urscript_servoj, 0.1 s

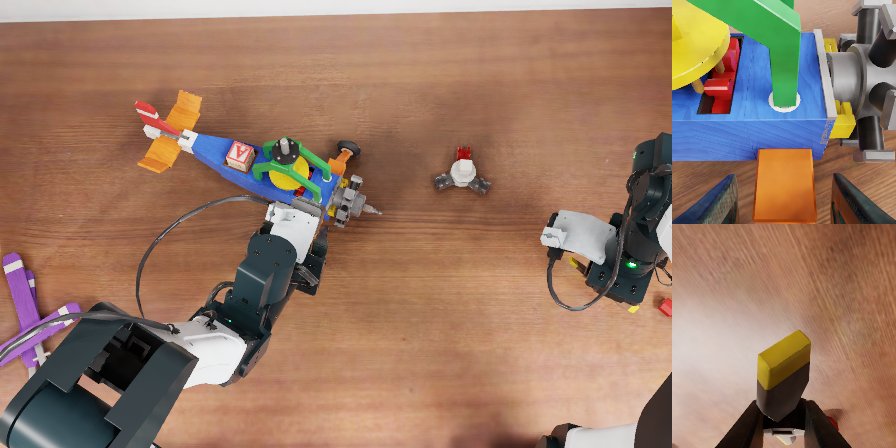R joints -17 91 61 -63 4 -78, 241 -335 96, -6 -5 -100, 87 -50 -3, 21. L joints -33 97 24 44 -8 -4, 339 58 63, 79 -34 -51, -40 -92 -1, 46. Camera 24 20 904, 36 0 -93, -3 -100 -1
servoj([-0.3032, 1.5807, 1.0680, -1.0964, 0.0749, -1.3536]) # right
rq_move(198) # right
servoj([-0.5696, 1.7015, 0.4112, 0.7611, -0.1378, -0.0657]) # left
rq_move(130) # left

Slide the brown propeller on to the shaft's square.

servoj([-0.2551, 1.5333, 1.0787, -1.1061, -0.1129, -1.3113]) # right
rq_move(255) # right
servoj([-0.5701, 1.7085, 0.4156, 0.7655, -0.1364, -0.0621]) # left
rq_move(141) # left
